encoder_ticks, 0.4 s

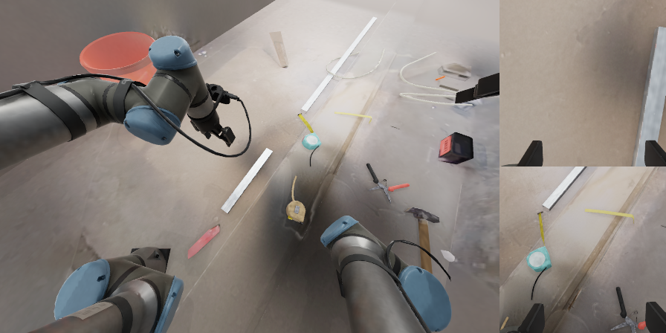R joints 44 -127 109 -94 -71 -41, 372 -454 447, 50 -4 -87, -4 -100 3, 87. L joints -103 -91 -112 -62 87 11, 445 124 193, 8 -10 -99, -42 -91 6, 88. Camera 122 1 650, 43 1 -90, 1 -100 -1
2546,606,3286,981,1242,1577,87,872,1007,771,1348,3032,2171,88

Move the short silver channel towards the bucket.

2546,606,3286,981,1242,1577,87,679,878,762,1422,3078,2077,88
